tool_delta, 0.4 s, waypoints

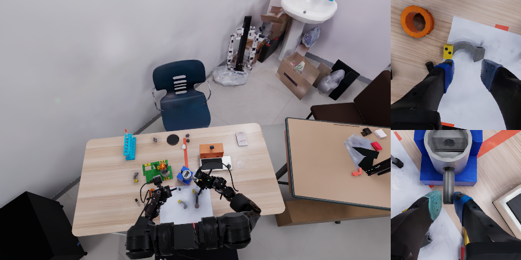R -26 1191 350, -63 70 34, 47 0 88, 12. L -210 1193 271, -9 96 25, 94 0 34, 28. Camera 1251, -2 87 50, 100 2 0

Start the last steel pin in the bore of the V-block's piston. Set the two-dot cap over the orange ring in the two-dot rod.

R500500500500500500488 L497500500500499500501
